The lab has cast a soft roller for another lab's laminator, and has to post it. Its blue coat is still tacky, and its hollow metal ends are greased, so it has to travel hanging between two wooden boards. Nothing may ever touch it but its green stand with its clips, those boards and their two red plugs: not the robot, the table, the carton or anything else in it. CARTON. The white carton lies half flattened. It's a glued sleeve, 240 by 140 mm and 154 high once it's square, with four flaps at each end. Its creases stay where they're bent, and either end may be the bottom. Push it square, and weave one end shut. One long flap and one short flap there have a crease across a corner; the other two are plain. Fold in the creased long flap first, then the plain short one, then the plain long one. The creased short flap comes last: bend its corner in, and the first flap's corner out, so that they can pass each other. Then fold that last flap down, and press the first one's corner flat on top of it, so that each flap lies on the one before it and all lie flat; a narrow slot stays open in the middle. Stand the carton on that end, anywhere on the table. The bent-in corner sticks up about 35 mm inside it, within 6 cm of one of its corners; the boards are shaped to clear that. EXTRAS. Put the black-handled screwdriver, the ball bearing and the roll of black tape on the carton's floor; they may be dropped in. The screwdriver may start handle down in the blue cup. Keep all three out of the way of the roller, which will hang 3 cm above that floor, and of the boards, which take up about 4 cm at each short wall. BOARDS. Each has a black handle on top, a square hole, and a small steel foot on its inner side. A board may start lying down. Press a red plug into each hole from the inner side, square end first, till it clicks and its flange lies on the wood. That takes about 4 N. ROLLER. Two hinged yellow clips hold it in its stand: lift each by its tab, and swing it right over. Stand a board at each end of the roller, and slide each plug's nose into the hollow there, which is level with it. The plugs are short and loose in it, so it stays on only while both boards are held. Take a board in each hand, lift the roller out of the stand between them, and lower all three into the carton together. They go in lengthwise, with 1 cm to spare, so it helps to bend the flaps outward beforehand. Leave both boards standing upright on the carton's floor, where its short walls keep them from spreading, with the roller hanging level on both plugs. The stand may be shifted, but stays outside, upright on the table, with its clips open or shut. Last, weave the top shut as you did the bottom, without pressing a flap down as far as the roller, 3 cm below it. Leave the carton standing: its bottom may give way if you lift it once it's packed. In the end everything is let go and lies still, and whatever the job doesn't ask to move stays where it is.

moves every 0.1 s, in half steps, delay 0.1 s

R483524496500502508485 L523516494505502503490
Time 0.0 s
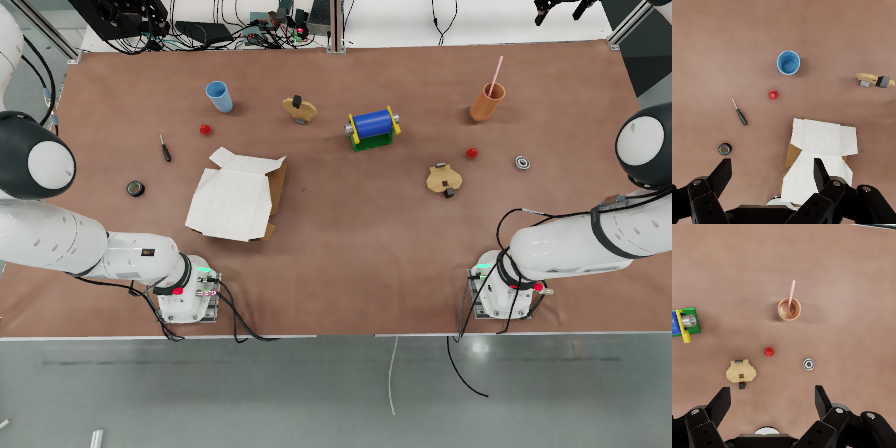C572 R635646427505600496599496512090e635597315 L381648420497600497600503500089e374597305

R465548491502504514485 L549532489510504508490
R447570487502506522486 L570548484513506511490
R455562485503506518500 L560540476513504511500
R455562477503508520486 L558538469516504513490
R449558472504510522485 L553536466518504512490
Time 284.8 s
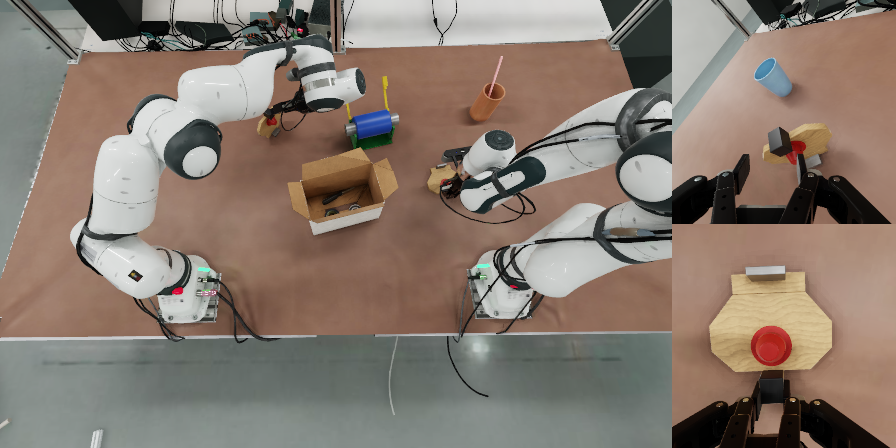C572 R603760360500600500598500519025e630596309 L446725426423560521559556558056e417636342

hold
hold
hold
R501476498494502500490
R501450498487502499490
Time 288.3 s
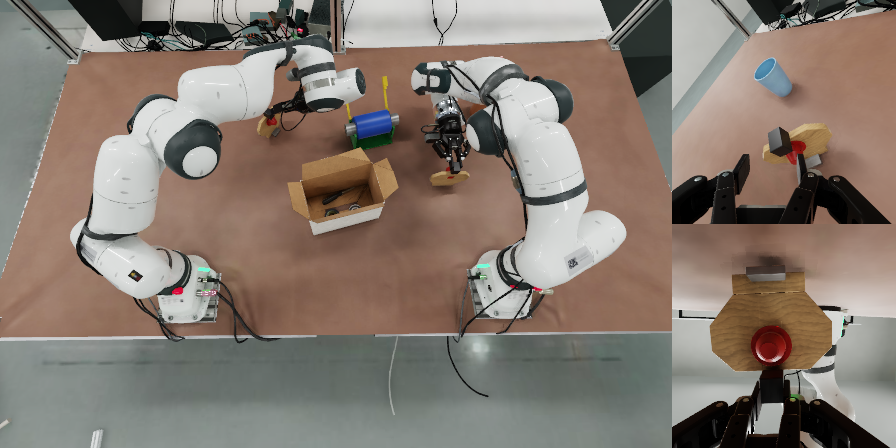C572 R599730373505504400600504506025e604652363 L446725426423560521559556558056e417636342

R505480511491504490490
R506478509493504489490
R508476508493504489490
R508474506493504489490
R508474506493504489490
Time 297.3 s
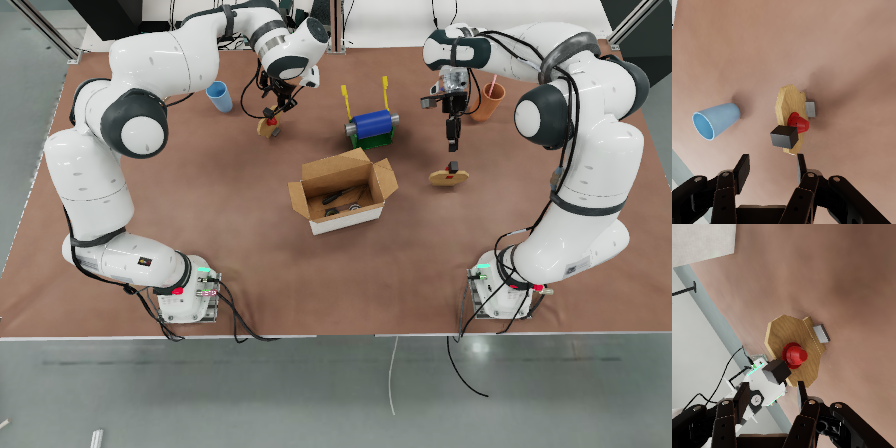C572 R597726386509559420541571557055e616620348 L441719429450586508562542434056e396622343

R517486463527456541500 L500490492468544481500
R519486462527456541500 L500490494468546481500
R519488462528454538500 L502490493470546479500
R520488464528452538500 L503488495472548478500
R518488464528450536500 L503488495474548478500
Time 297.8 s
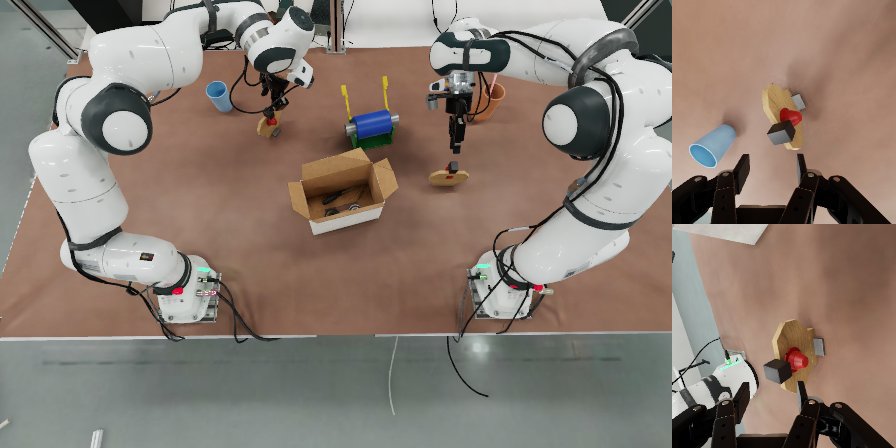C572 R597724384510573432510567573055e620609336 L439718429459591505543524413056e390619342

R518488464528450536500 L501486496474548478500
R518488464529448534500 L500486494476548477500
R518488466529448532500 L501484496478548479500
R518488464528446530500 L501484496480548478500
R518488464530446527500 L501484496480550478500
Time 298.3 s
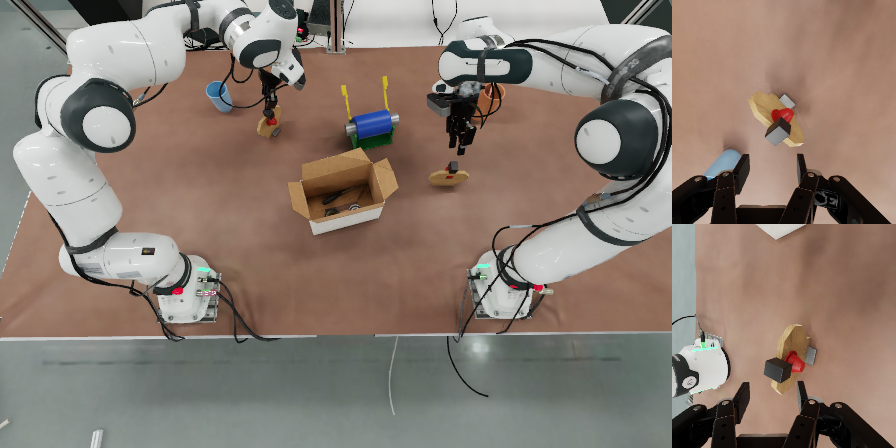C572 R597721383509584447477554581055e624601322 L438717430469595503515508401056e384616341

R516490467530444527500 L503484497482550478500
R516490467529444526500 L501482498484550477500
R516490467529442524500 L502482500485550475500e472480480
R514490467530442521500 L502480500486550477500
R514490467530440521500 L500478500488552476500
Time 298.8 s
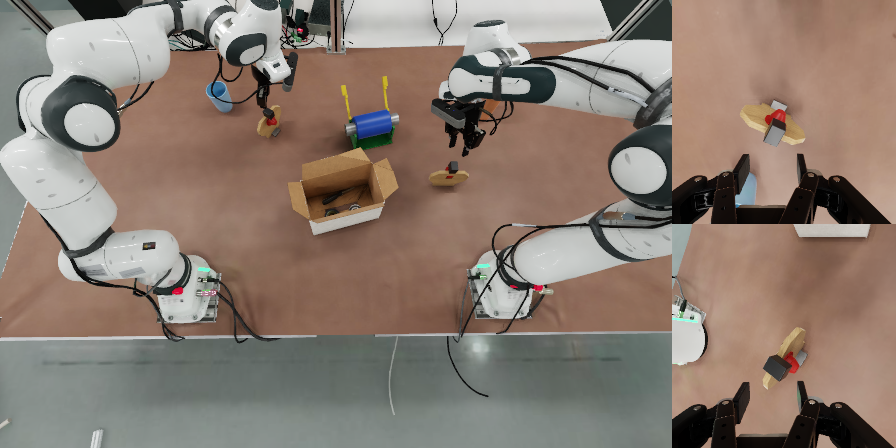C572 R598719382508593464447535577055e630596308 L437716430481598501483498401056e378614339

R512490466530440519500 L500478500490552478500
R512488466531440517500 L502478500492552477500
R512488468531440515500 L500478500492552477500
R510488468531438515500 L500478500494552477500
R510490466530438513500e546504383 L499478502496552476500
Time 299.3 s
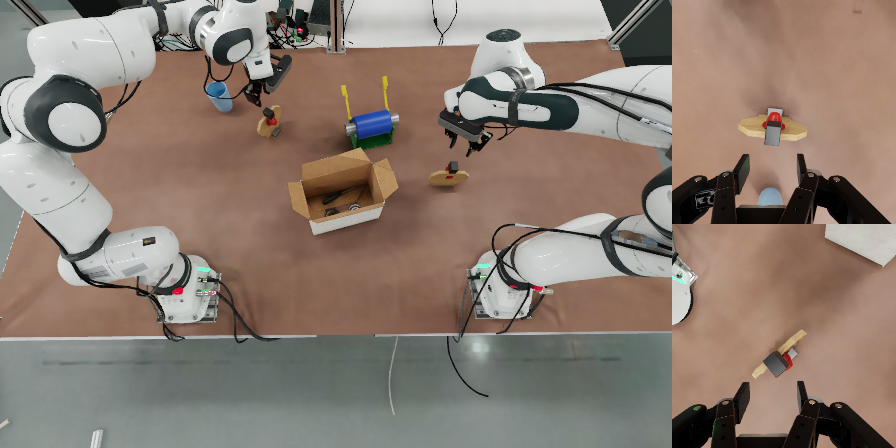C572 R598716380507598482423517561055e635594294 L436715430491600500452496413056e374612337

R510490468532438510500e549510384 L499502504497540480500
R513492470531442509500 L499522504498526484500
R516494473526454506500 L503526503499514488500
R518494473526452504500 L511516503499508488500
R514494474528448503500 L515502509499506490500
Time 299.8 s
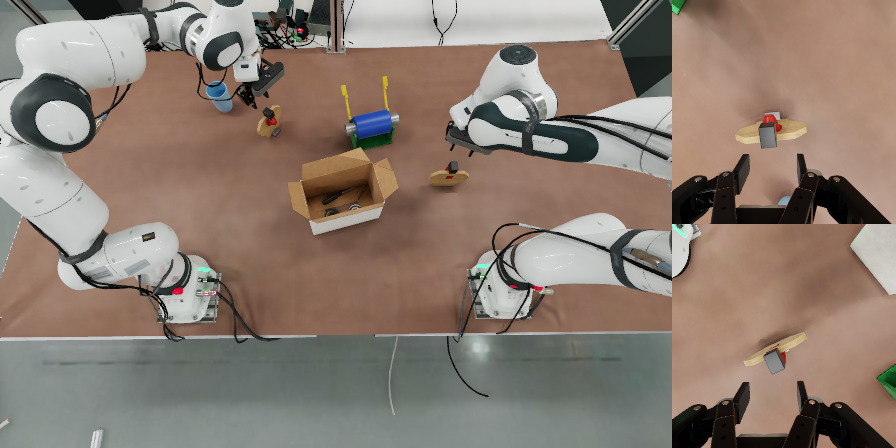C572 R598714378505600498408505539055e641595280 L433719429496600500437498422056e370611336

R510492473530442503500 L514494513499504490500
R507492469532440502500 L512490515500502492500
R504504468525452502500 L512488515500502492500
R504514468519464501500 L512488515500502492500
R503524470513474501500 L512488515500502492500
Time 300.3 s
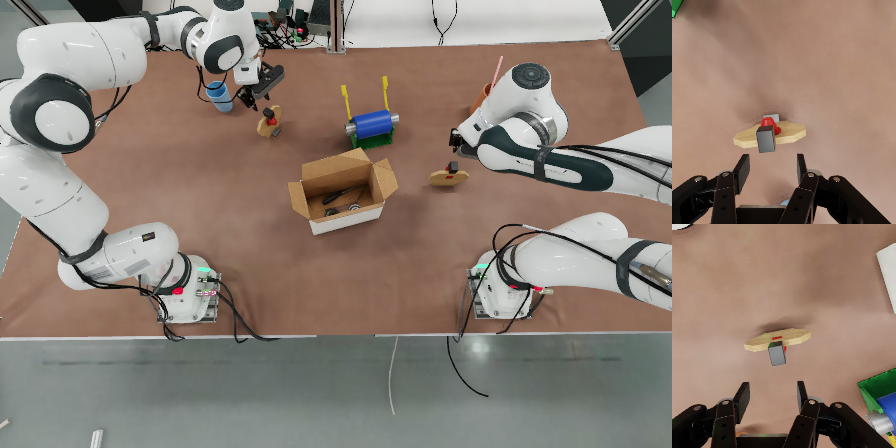C572 R599713377503599513401501516055e646598271 L434720428497600500436498423056e370611336

R502526477508480500500 L512488515500502492500
R501528479506482500500 L512488515500502492500
R499526482506482500500 L510490514500500492500
R499526482506482500500 L509490510498500492500
R500522484506482500500 L508494508499500494500
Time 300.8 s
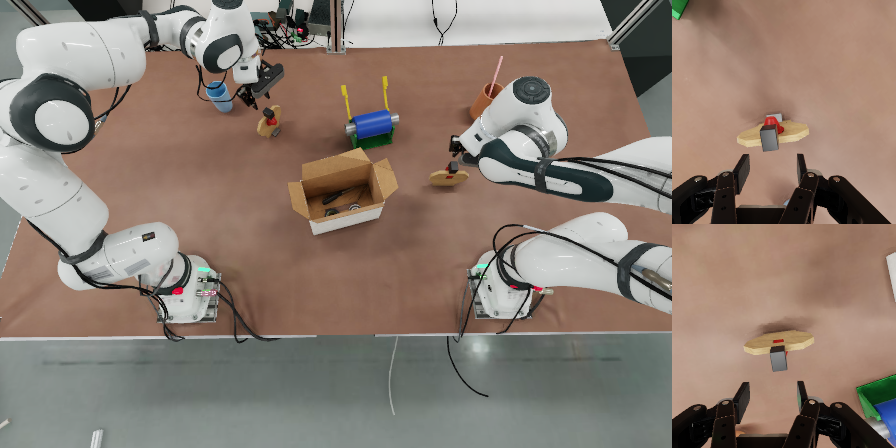C572 R599716376502599515401500513055e647598269 L434719430498600501436500423056e370611336

R500518484504484501500 L509496504
R498514484504486501500 L511498503
R498510486504486499500 L511498503
R498510486504486499500 L509498504
R498510486504486499500 L509498504
R498510486504486501500 L509498504
R498510486504486501500 L509498504
R498510486504486501500 L507500502
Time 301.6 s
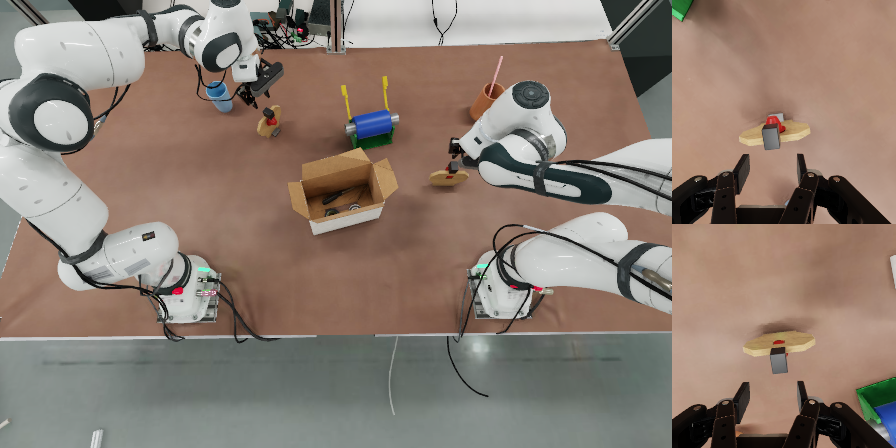C572 R600717376502599516401500512055e647598269 L434718430499600501436500423056e370611336

R498510486502486500500 L505500503
R498510486502486500500 L502502501
R498508486502488500500
R499506488502490501500
R499504490502492501500
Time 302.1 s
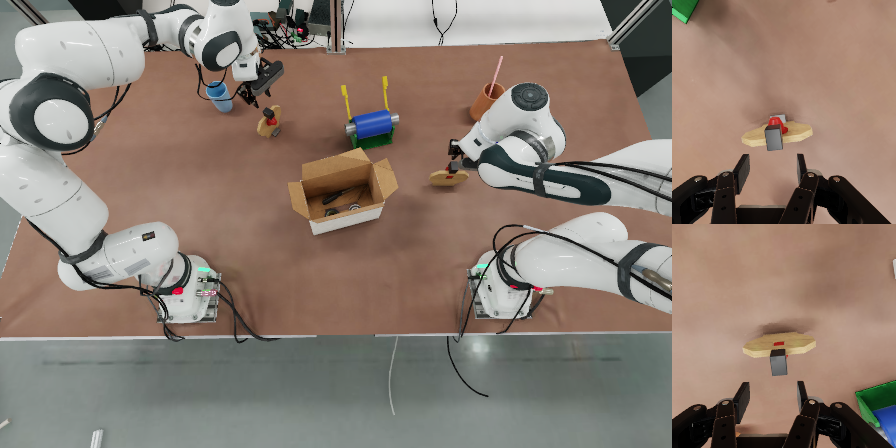C572 R599718375502599516400501509055e647598269 L435718431500600501436501423056e369612337

R499504490502492501500
R499504490502492501500
R499504490502492501500
R499504490502492501500
R499504490502492501500
R499504490502492501500
R501502489502492501500
R502500491
R502496493
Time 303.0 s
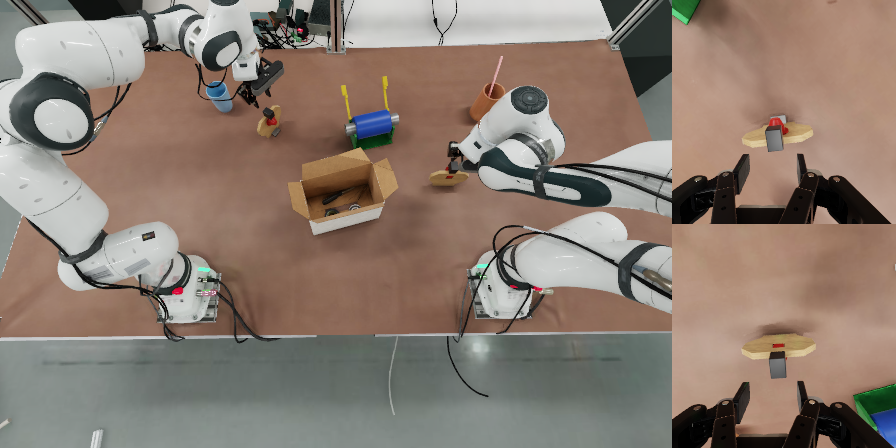C572 R599719374501599517400500506055e648598269 L435718431501600500436501423056e369612337

R501496498
R502496500
R502496500
hold
hold
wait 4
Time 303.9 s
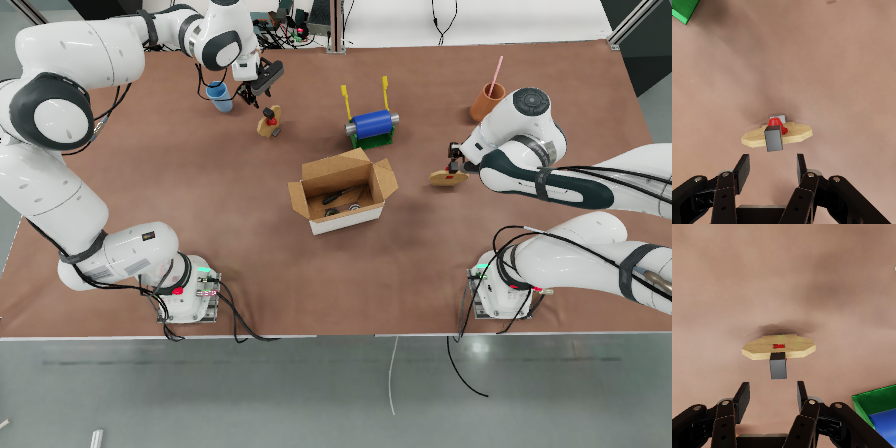C572 R599718374501598517400500506055e649599268 L435718430501600500436500423056e369612337

hold
hold
hold
hold
hold
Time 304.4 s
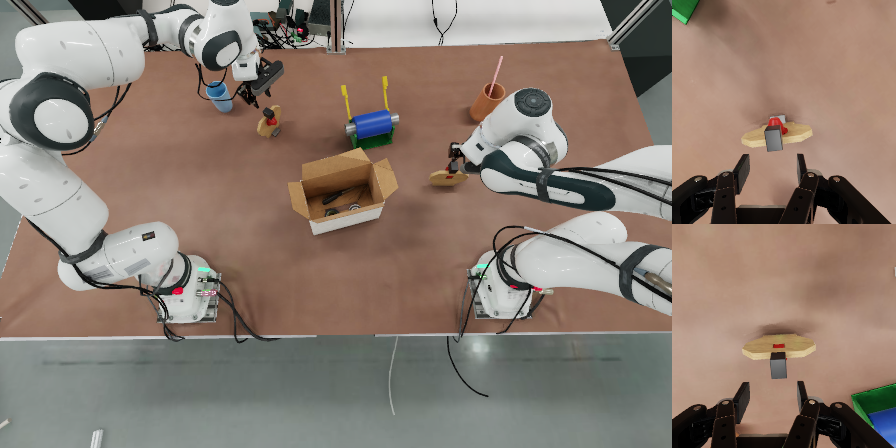C572 R599718374501598518400500505055e649599268 L435718430501600500436500423056e369613338

R499524504500496500500 L506524500500488500500
R496548509500492500500 L511546501498476500500
R496548509500494500500 L511546501500476500500
R495560512 L511558503500480502500
R495560514495496497500 L510560508502486501500
R496554517 L505552511505488503500
R498552517 L502548514507492504500
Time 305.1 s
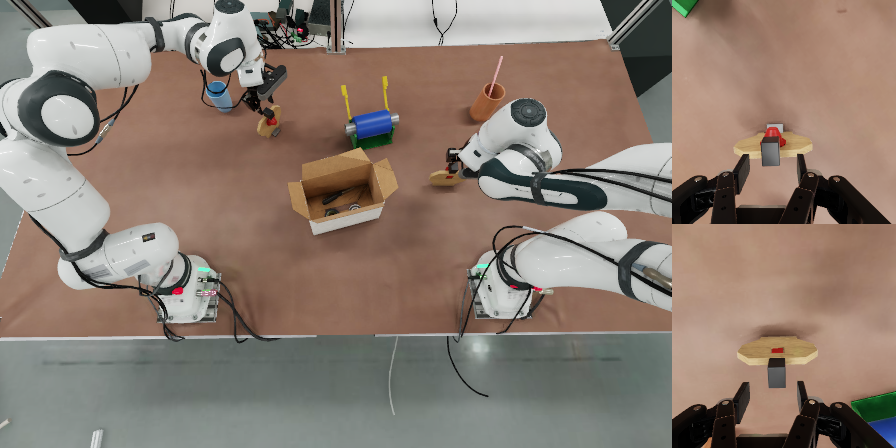C572 R599725374499598519400499501055e647597272 L437726429502600496444498417056e369615341

R499548519 L500542515509494504500
R501544518 L498538515509494504500
R503540518 L497534513510496506500
R504534517 L495530512508496506500
R505532519 L496528509508496506500
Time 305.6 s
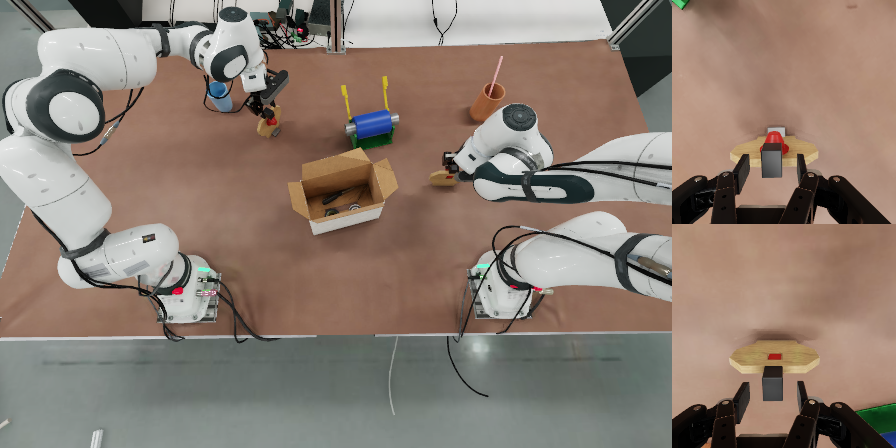C572 R598731375499598518400499499055e643596279 L437732429503600496445498417056e369617343

R505532519 L496528509508496506500
R505532519 L497530511510496506500
R507528519 L497526511509496504500
R506524517 L498522509509496504500
R506520515 L496516507507496504500
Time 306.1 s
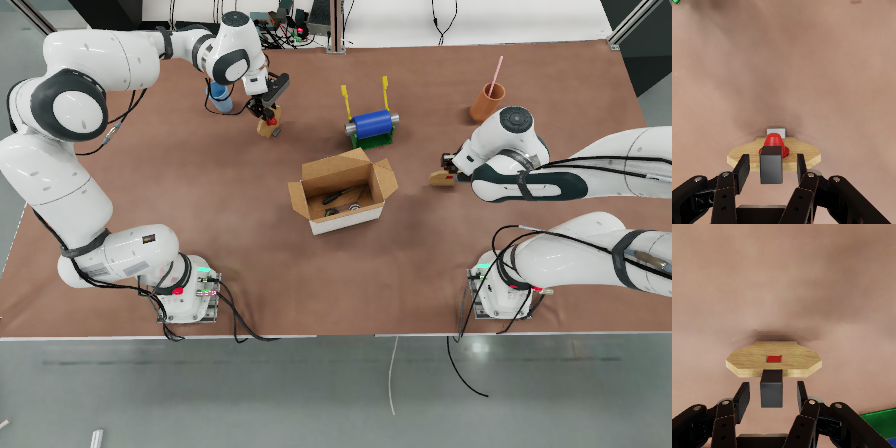C572 R598734375499598518400499499055e641595282 L437734430503600496445498416056e369619344

R504516515 L496514507508498506500
R504514515 L496512507508498506500
R504514515500506498460e490496532 L496512507508498506460
R504514515500506498460 L494512508508496506460
R502514514498506500460 L494512508508496506460
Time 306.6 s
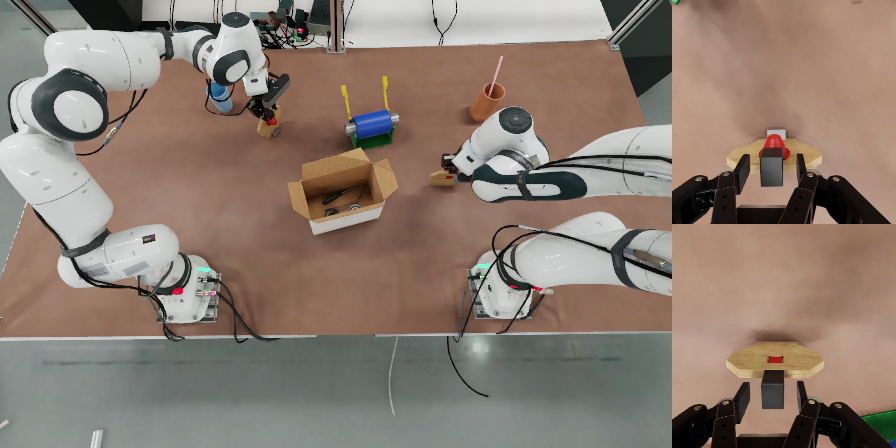C572 R599734376500598519400500498038e641595283 L438734429503600496445498416038e369619345

R497514511498506500462 L494512508508496506462
R494514510498506500476 L494510508508498506475
R494514508498506499476 L494510508508498506475
R494514508498506499476 L494510508507498504475
R494514508498506499490 L492510508507498504490
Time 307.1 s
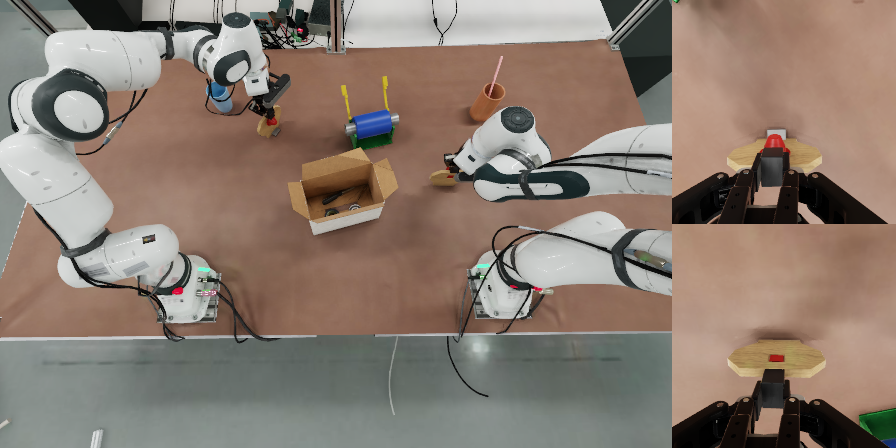C572 R600734376499598519400500499025e642595283 L438735430502600497445498416025e370619345

R494514508498506499490 L492510508507498504490
R494514508498506499490 L492510508507498504490
R494514508 L492510508507498504490
R494514508 L492510508507498504490
R495514505 L493510506507498502490
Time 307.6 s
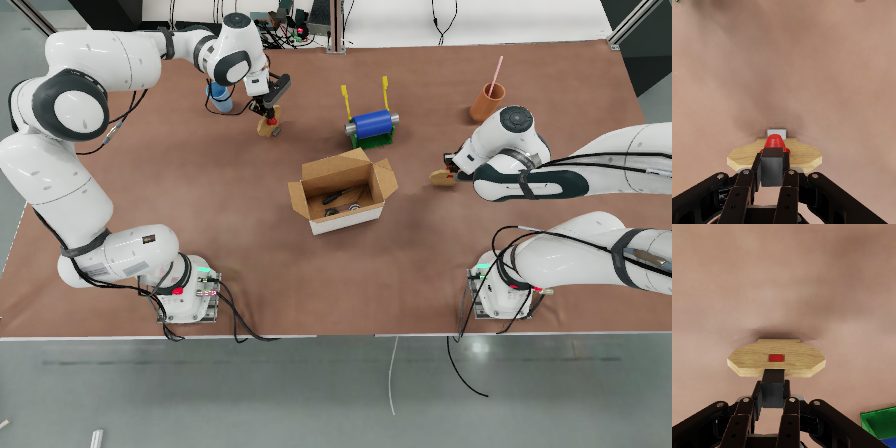C572 R599734377500598519400500501025e642595284 L438735430502600497446499416025e370619345

R497514503 L491510504505498503490
R498514499 L491510504505498503490
R498514499 L493510504505500503490
R499514496 L493510504
R499514496 L493510504
R499514496 L493510504
R499514496 L491510504
R499514496 L492510502
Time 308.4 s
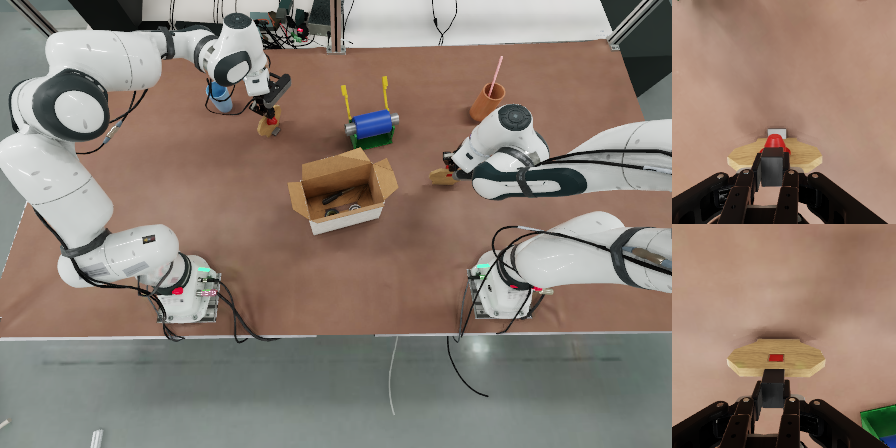C572 R599734378500598519400500501025e641595285 L438735430501600498446499416025e370619345

R499514496 L492510502
R499514496 L492510502
R499514496 L492510502
R499514496 L492510502
R499514496 L492510502
R499514496 L492510500
R499514496 L492510500
R498490499498508500490 L503480497503494503490
R498466500497516503490 L513452495503488503490
R496462507495526505490 L542452487502476501490
R493458512496536507490 L567452481502468501490
R491460515498536509490 L576458474500468502490
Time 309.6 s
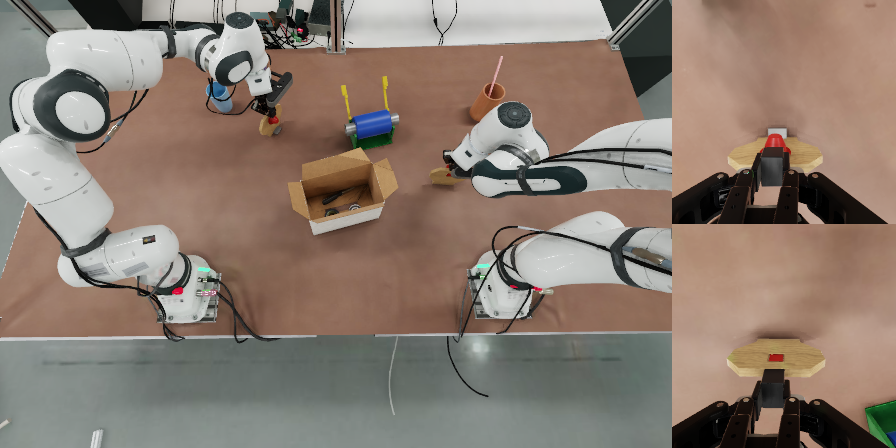C572 R599732379501599517401499511025e641595285 L442733430501600500453501412025e372618344

R491466515498538509490 L585466470499466502490
R491472515496540509490 L585472470499464502490
R491476515496538509490 L575476477498466500490
R492480518496538509490 L579478478498464500490
R493484522496540509490 L581480477496462499490
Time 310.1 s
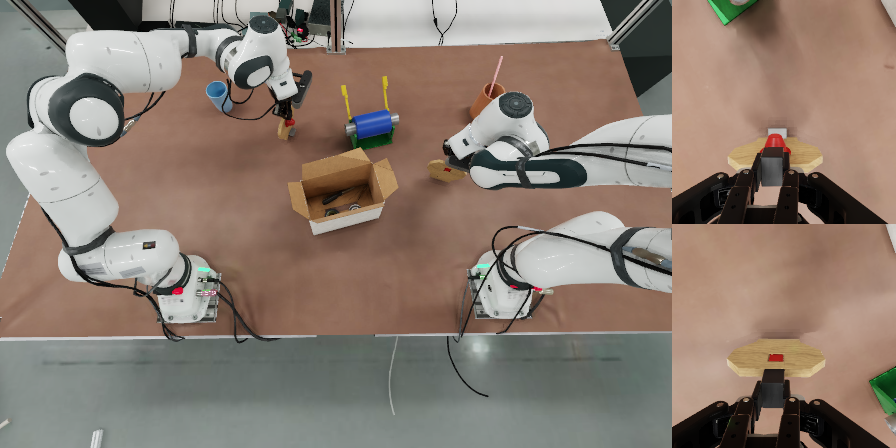C572 R597729381499599517406493533025e641595285 L458730425501600502472502404025e380619344

R495488522496538507490 L577482480496464499490
R496490524494540508490 L585484478493462498490
R496492526494542508490 L592488479493462498490
R496490526493540506490 L586490480493464496490
R496490526493540506490 L590490479493464496490
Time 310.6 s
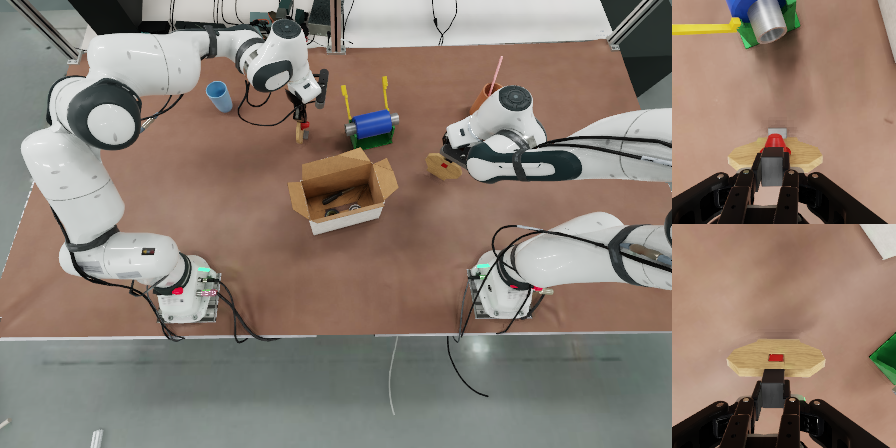C572 R597729384498599516417490555025e639594288 L472729421500600503494503400025e388621344

R494490526494542508490 L593490478493462496490
R494490524496538507490 L584490481493464498490
R494490526494542508490 L590494481493464498490
R493488529494546508490 L593498482493462498490
R494488524494538508490 L576498489493470498490
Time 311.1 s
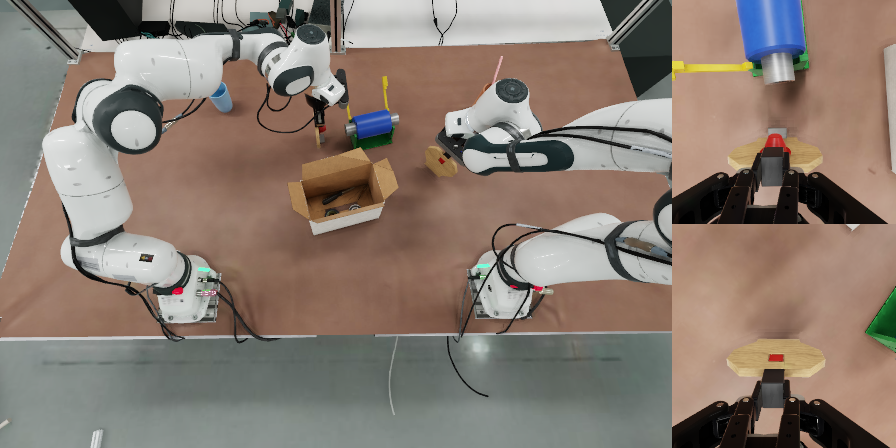C572 R596729388498599514433488573025e636594292 L488730417501600503516503401025e396625346

R492488527494542508490 L570512499493480498490
R493488529494546508490 L566524508493488498490
R491488531492554510490 L546518511494492500490
R490488534492556510490 L530510511494494500490
R490488534492558510490 L517500508494496500490
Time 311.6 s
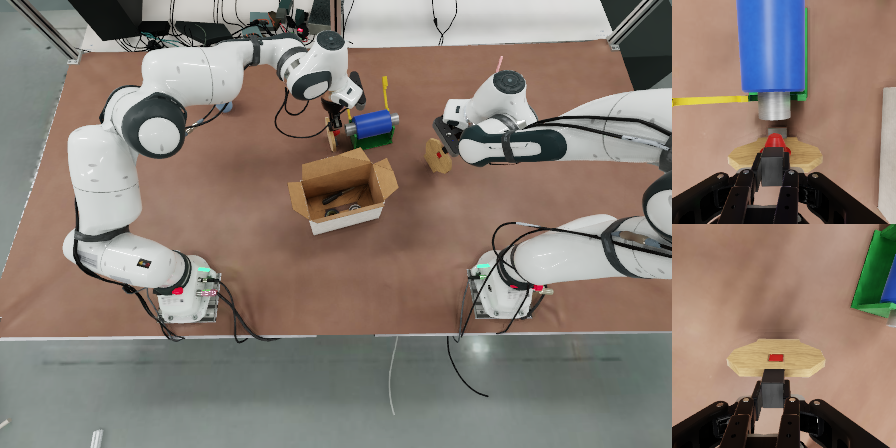C572 R595729393497599513458487590025e634594296 L498734417502600502523502403025e403631348

R491488535490558511490 L505492505
R488488534490558511490 L502492501
R489488536490558511490 L504492499
R487488536490558511490 L504492499
R486488535490558511490 L504492499
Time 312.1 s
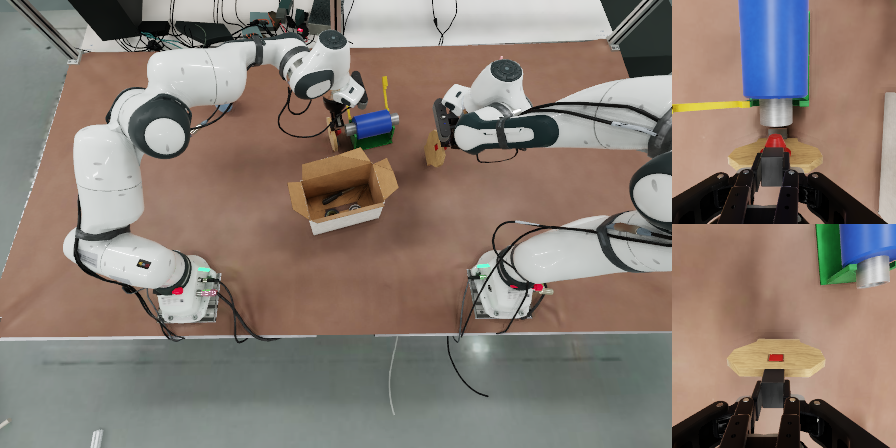C572 R594729398497599511493489599025e631595302 L498734417502600502524501403025e404633348

R486488535490558511490 L504492499
R486486535492558510490 L504492499
R486486535492558510490 L504492499
R486486533490558511490 L505492497
R486486533490556511490 L507494494
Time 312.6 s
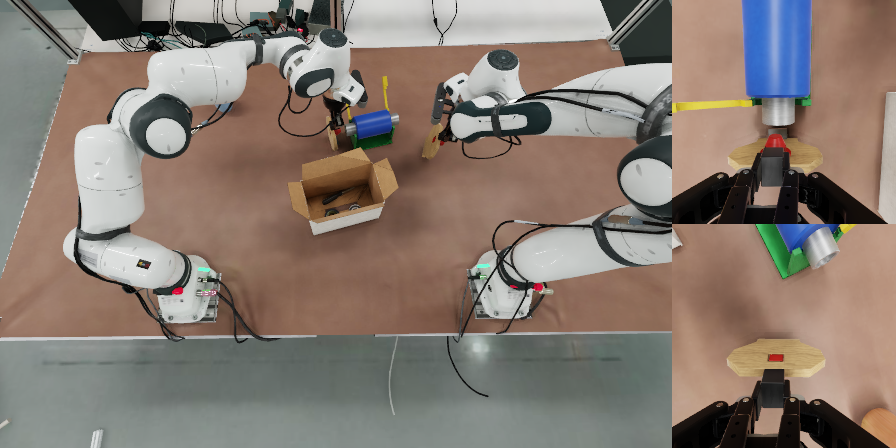C572 R592730404496599509529492595025e629596307 L498734418501600501525501403025e404634349

R486484533490556511490 L506496492
R484484535490558511490 L504498493
R484484533490558511490 L504498493
R484484533488558511490 L502498493
R484484533488558511490 L502498493
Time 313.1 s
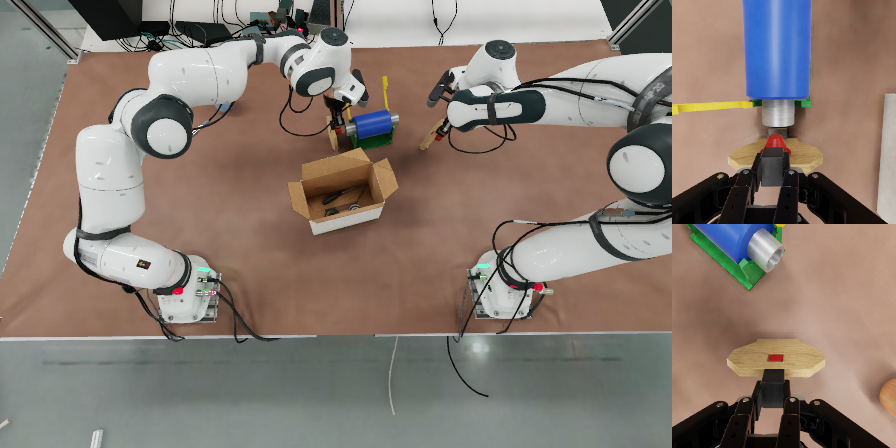C572 R591730409495600507561497579025e628597312 L499734418501600501525500403025e405634349

R484484535488558511490 L502498493
R484484535490558511490 L502498493
R484484535490556511490 L502498493
R484484533490556511490 L501498496
R484482533488558511490
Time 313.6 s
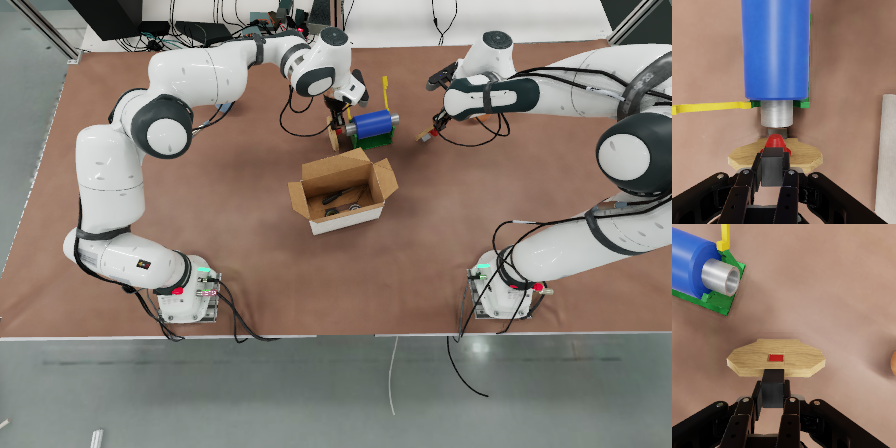C572 R589730414493600505585503553025e627599318 L499733417501600500525500403025e405634349

R482482534488558511490
R480482534488558511490
R478482535488558509490
R477482533488556509490
R475480531488556509490
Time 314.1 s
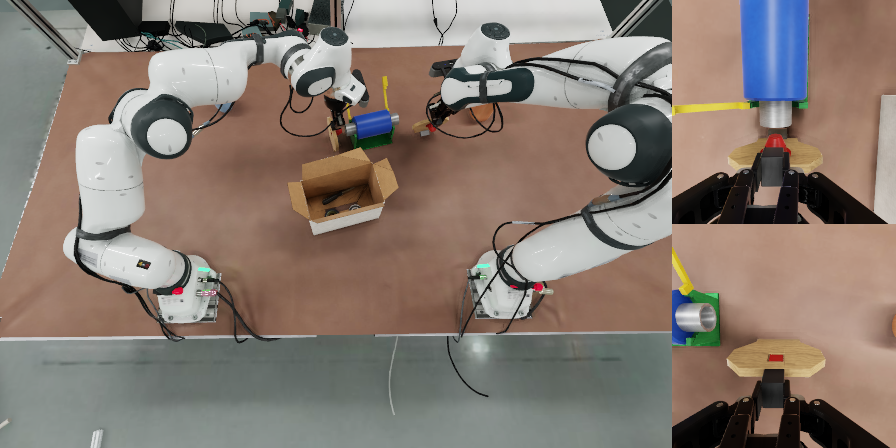C572 R587730420492600503598507519025e625601322 L499733417502600500525500403025e405634349

R471480530488556509490
R468480529488558509490
R466480527488558509490
R465480525488556509490
R465480525488556509490
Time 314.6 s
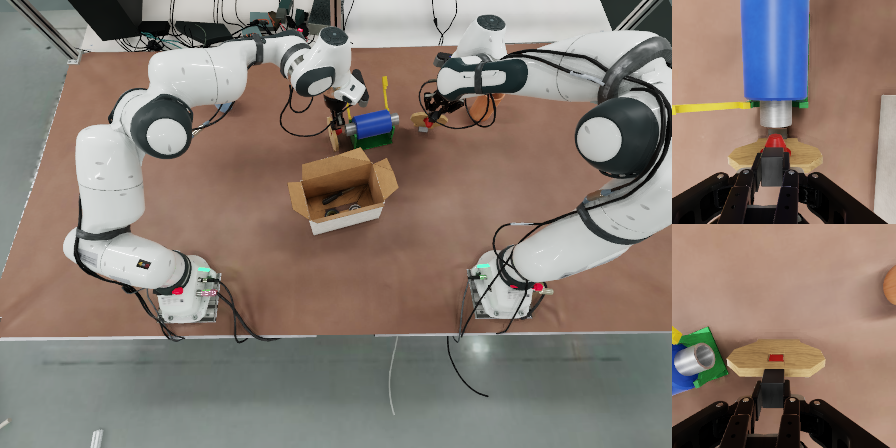C572 R584730424491600501598509482025e624603327 L499733418502600500525500403025e405634349

R465480524488556509490
R463478524488556509490
R463478524488556509490
R462478522488556509490
R462478522488556509490
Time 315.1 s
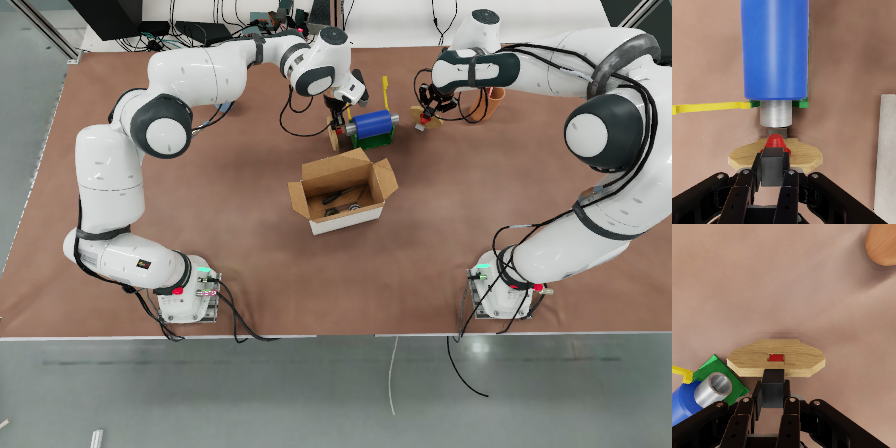C572 R580730428489599500585509449025e621605330 L499733418502600500525499403025e405634349

R469478516490540509490
R471478516490536509490
R473478515490534509490
R473476515490536509490
R471476514489536507490
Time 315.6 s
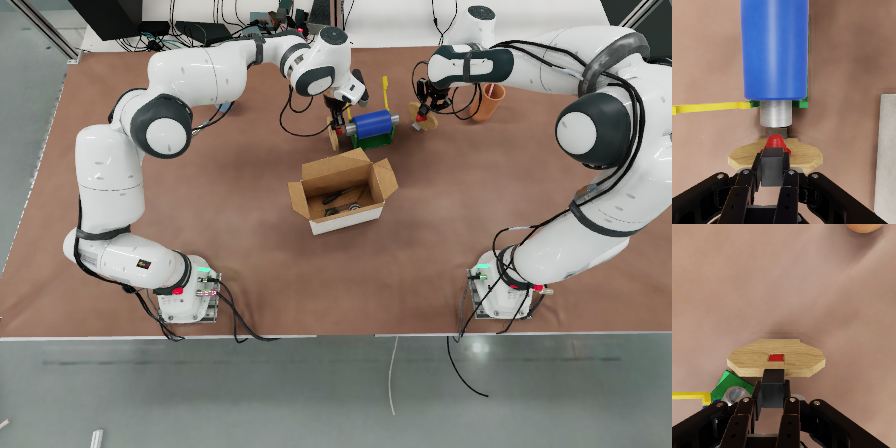C572 R577730431488599499569508428025e620607333 L499733418502600500525499403025e405634349

R471476514489536507490
R469476514489536507490
R472478511492526508490
R480478509494516508490
R483478506496508507490
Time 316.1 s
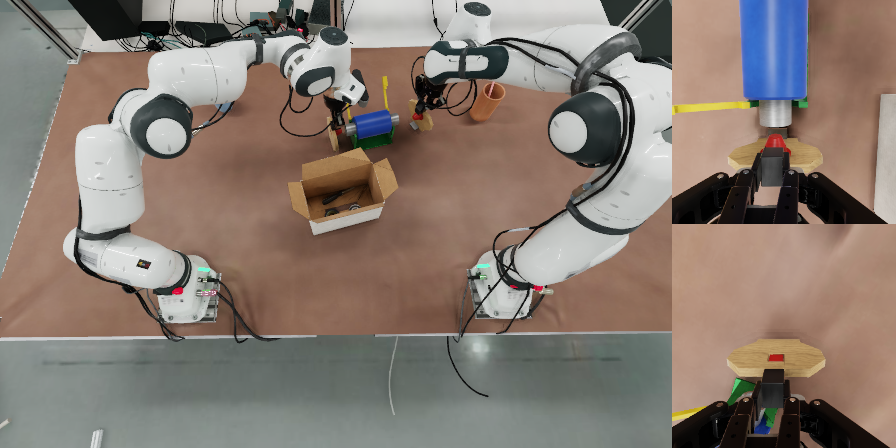C572 R574731432487599498555505417025e618608334 L499733417502600500525499403025e405634349

R486476503496504507490
R486474502496504507490
R485474500498502507490
R485474500498502507490
R485476500498502507490
R486476502498502507490
R488476501498502507490
R488476501498502507490
R488476501498502507490
R488476501498502507490
R488476501498502507490
R490476501498502507490
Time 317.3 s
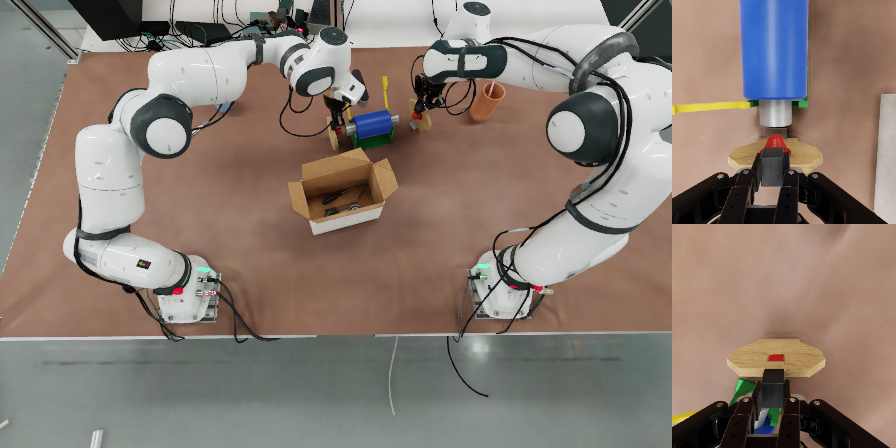C572 R573730433486599497553505415025e618609335 L499733417502600500525499403025e405634349

R494480500
R497486497
R499492494
R500494494
R500494494
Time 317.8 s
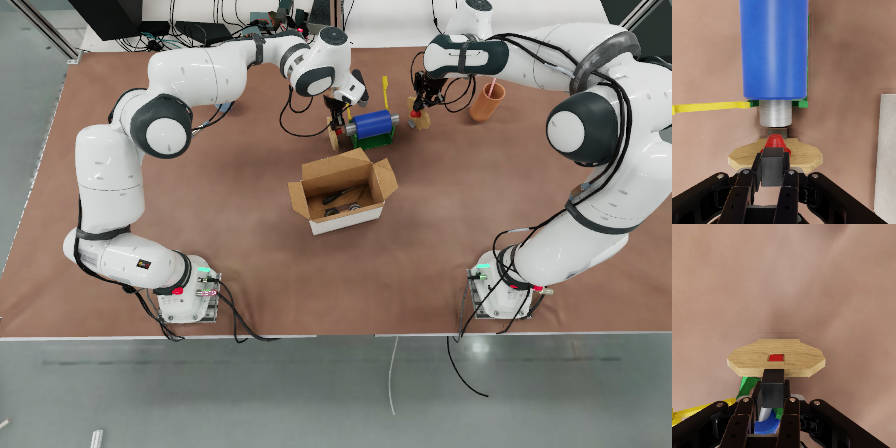C572 R572728433484599497552506415025e618609334 L499733417502600500525499403025e405634349

R500494494
R500494494
R500494494
R500494494
R503494495
R503494495
R503494497
R503496497
R503498495
R503498495
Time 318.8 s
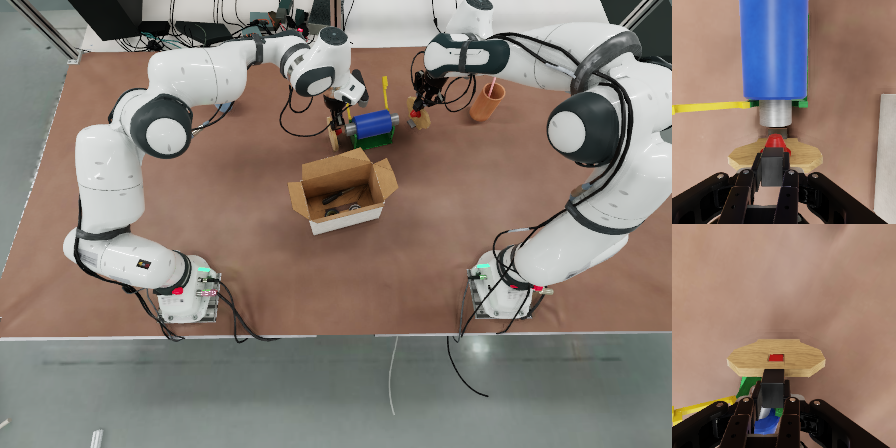C572 R572728433484599497552506415025e618609334 L499733417502600500525499403025e405634349

R503498495
R503498495
R501498496
R503498497
R503500497
R503500497
R501502496
R494502501496516501490
R485504506492532500490
R477508508489546499490
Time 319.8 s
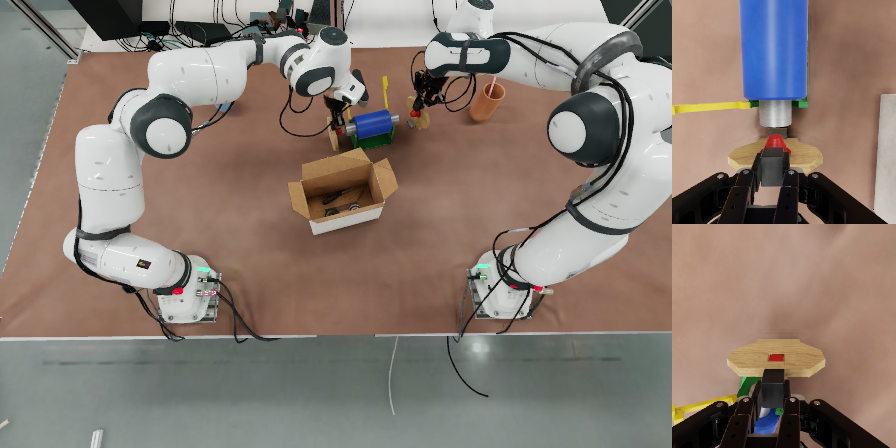C572 R571727433483598496549505413025e618608334 L499733417502600500525499403025e405634349

R470510512489554499490
R466518513491542498490
R466524513493528498490
R471530514496518499490
R475530517498512499490
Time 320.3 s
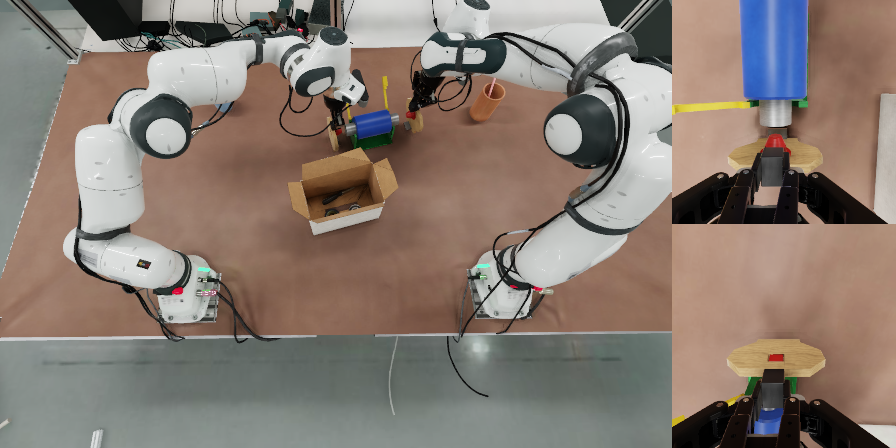C572 R567728432482598495530501405025e616609334 L499733417502600500525499403025e404634349

R480530518500510498490
R480528518500510498490
R478526518501510498490
R478524520501510498490
R483520521501508498490
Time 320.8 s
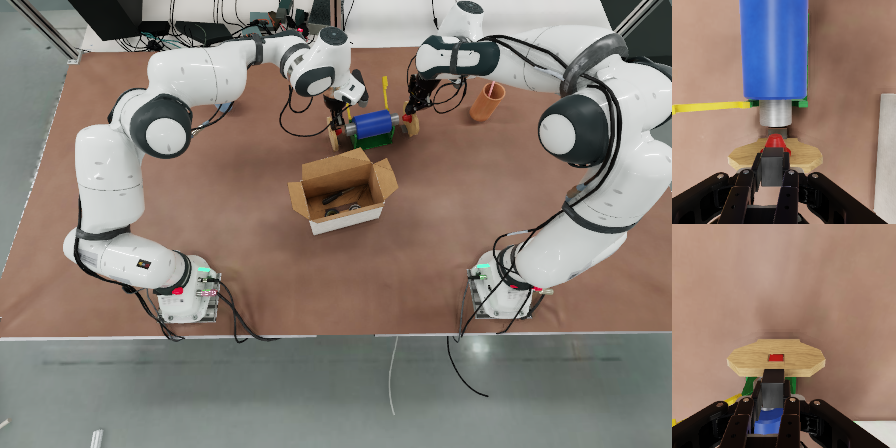C572 R564730431482598494528499404025e615610335 L499733417502600500525499403025e404634349

R486518524504508499490
R490516525504508499490
R491516523504508499490
R493516522501508498490
R493516520501508498490
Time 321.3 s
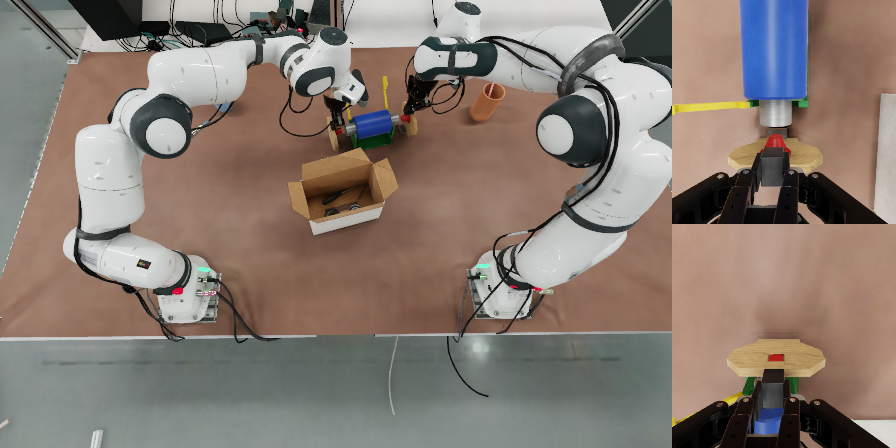C572 R564730431482598494528499404025e614611336 L499733417502600500525499403025e404634349

R493516520501508498490
R493516520501508498490
R493516520501506498490
R493516520501506498490
R493516520501506498490
R493516520501506498490
R493516520501506498490
R492516518501506498490
R496512516
R499508511
R500502506
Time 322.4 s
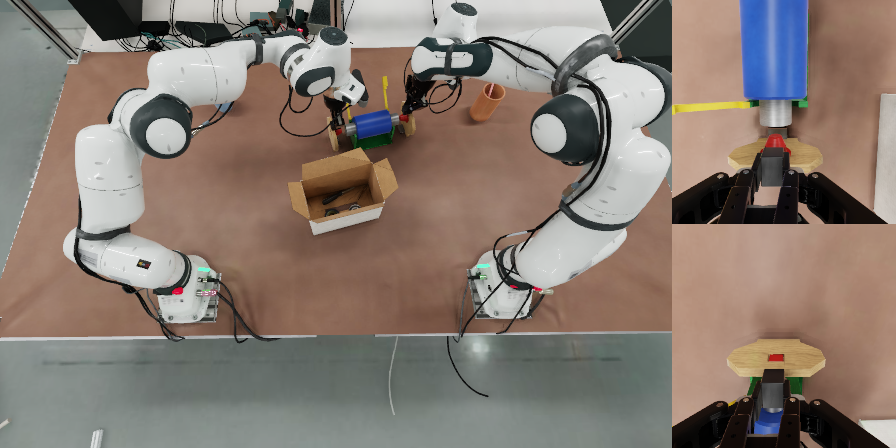C572 R563733433482598494525499403025e613612337 L499733417502600500525499403025e404634349

R501498504
R503496503
R502498501
hold
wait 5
R504500499
